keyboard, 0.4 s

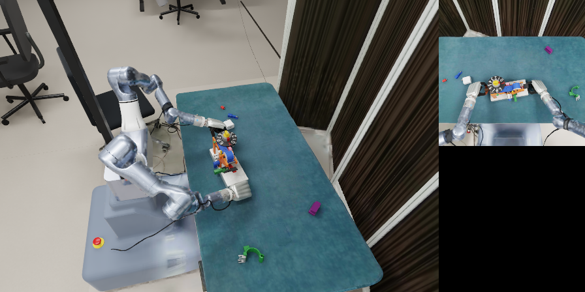R 70 1124 730, -30 54 79, 93 0 36, 0, tips -16 102 94, -37 108 127, -34 77 77, -48 82 64, -65 80 58. L 1 1084 1001, 24 74 -62, 93 0 37, 14, tips -6 102 109, 12 113 144, 13 82 71, 32 78 72, 49 80 66. Camera 1142, -1 75 67, 100 1 0

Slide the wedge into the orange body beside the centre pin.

R> x1 L> d3 s7 x14
